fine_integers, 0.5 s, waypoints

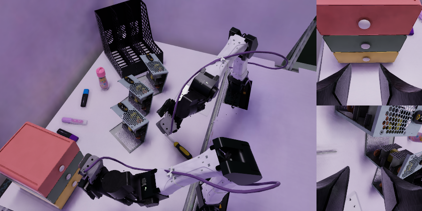R 261 86 157, 70 23 -68, 71 -25 66, 45. L 404 421 201, 98 -7 -18, -7 -100 0, 38. Camera 84 595 942, 21 -57 -80, -94 -35 0
26131,8586,15674,19997,17004,10692,4512,40440,42089,20117,23766,-825,19788,3805

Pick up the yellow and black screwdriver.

19530,9335,14416,14351,24027,5890,4576,40465,42076,20077,23815,-705,19781,3770
